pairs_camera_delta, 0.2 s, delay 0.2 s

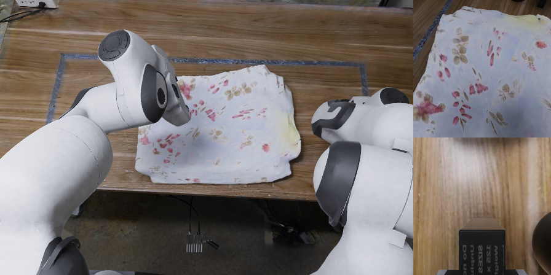R 422 15 1101, 0 36 93, 5 -93 36, 23. L -70 -110 938, 35 21 91, 34 88 -33, 78. Camera 1115, 1 -35 -93

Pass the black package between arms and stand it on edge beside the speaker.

R: position x=+1 y=-1 z=+1 grip=+21 | L: position x=+0 y=-1 z=+0 grip=+1
